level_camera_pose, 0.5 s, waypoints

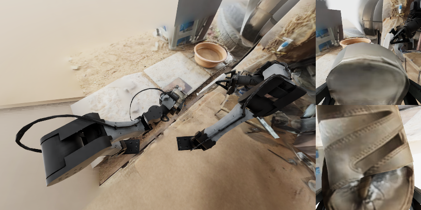R 434 459 393, -68 53 50, -65 -13 -75, 95. L 118 419 231, 70 -1 72, 72 -4 -70, 81. Camera 714, 3 92 40, 100 -3 0
R609615348432553550435487425095 L529605308570499572572496430081

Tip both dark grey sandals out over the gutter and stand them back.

R613611345432532566429491430054 L527598303573484567568499426040
